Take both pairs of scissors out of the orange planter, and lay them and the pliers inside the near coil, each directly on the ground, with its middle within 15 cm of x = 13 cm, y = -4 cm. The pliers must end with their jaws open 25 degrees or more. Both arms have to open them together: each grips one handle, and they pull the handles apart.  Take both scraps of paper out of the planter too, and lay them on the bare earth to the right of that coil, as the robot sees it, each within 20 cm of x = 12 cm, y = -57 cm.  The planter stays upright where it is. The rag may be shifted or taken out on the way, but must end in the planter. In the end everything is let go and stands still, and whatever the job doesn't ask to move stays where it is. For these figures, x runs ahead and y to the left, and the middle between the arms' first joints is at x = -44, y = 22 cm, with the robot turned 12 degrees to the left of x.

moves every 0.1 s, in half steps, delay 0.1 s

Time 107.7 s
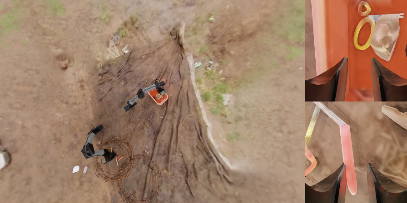C577 R360871115523578441426553541025 L533827354540585464424508435030

hold
L505492504
L506492502
L506492502
L506494502
L506494502
L506494502
L506494502
L503494503
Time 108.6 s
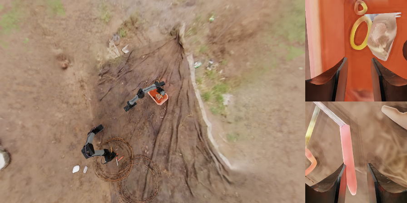C577 R360871115522578441426553541025 L533828354538585464424507435030

L503494503
L502494501
L502494501
L502494501
L502494501
R496488512 L520496516508504478500
R491476521 L537498530512506456500
R485446534 L526506531513506449500
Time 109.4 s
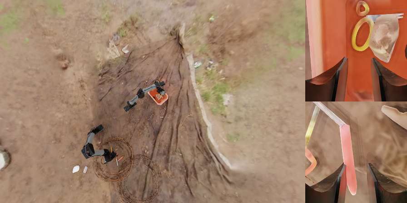C577 R359871115522578441426552541025 L533831354540584464424508435030

R480416541 L523494539514508442500
R494376523494500495500 L520490539515508443500
R518342494486498489500 L516494534514510447500
R539342493483494486500 L510506526514508457500
